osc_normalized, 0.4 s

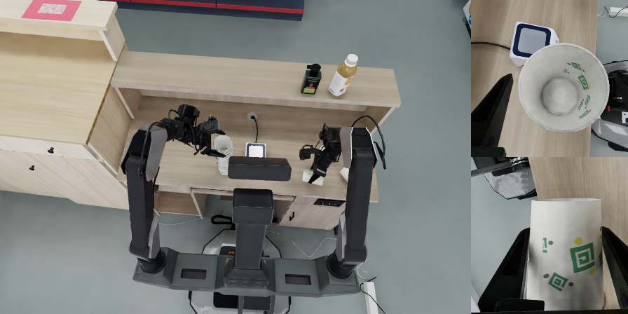R 327 -277 84, -26 33 -91, 91 -24 -35, 59. L 381 98 248, 6 -82 -57, -100 -8 1, 89. Camera -142 45 1158, 46 0 -89, 2 -100 1

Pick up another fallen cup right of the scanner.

[-0.071, 0.164, 0.113, -0.040, 0.264, -0.374, 0.10, 0.007, -0.006, 0.006, -0.001, -0.013, 0.000, -0.70]
